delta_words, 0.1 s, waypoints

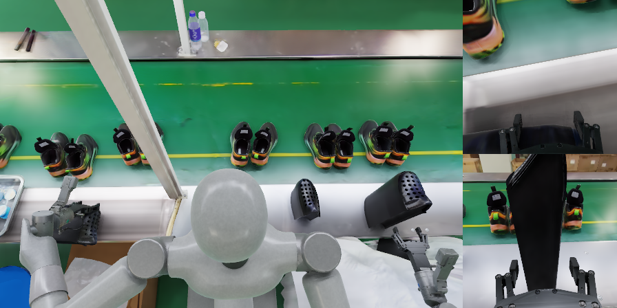R 614 954 203, 3 22 97, 100 -5 -2, 69. L -590 1109 346, 6 84 54, 99 0 -12, 70. Camera 1185, 1 88 47, 100 -1 0

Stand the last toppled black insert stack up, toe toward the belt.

R up 1 near 1 tipaway 0 open 1 L left 1 near 10 ccw 1 tipright 1
